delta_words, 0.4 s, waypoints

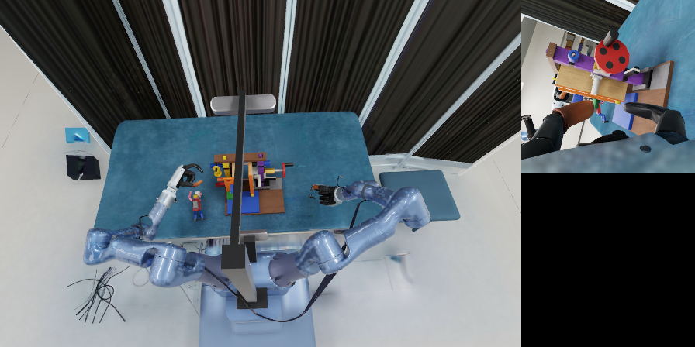R 227 1097 521, -86 12 49, 26 94 24, 31, tips 3 101 112, -8 127 135, -13 79 74, -29 85 66, -47 88 59. L -259 1028 541, 99 13 5, -3 -19 98, 35, tips -2 100 116, 14 132 135, 23 76 91, 36 82 75, 55 87 71. Camera 1265, -1 88 48, 100 1 0

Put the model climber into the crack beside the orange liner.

R right 0 open 6t500500500i500500500r500500500l500500500 L left 25 down 18 near 19 tipaway 14 cw 15 tipleft 21 open 7t500500499i500500500r500500500
